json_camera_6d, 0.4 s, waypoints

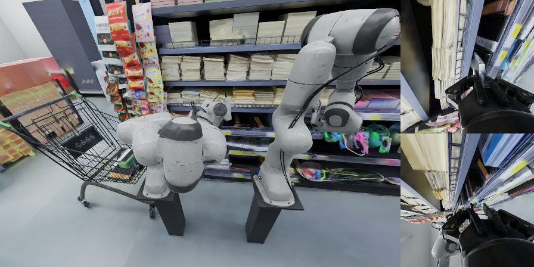R 535 -70 941, -62 -9 78, 29 90 33, 35. L 80 -140 1042, -5 -7 100, 10 99 8, 14. Camera 689, -6 -81 -58
{"right": {"position": [0.535, -0.070, 0.941], "rotation": [0.727, -0.434, 0.532, 0.291, 0.897, 0.333], "gripper": 0.035}, "left": {"position": [0.080, -0.140, 1.042], "rotation": [0.994, -0.099, 0.041, 0.096, 0.992, 0.076], "gripper": 0.014}}

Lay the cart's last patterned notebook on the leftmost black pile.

{"right": {"position": [0.535, -0.070, 0.942], "rotation": [0.727, -0.434, 0.532, 0.291, 0.897, 0.334], "gripper": 0.035}, "left": {"position": [0.076, -0.140, 1.066], "rotation": [0.998, -0.036, -0.053, 0.043, 0.989, 0.141], "gripper": 0.000}}
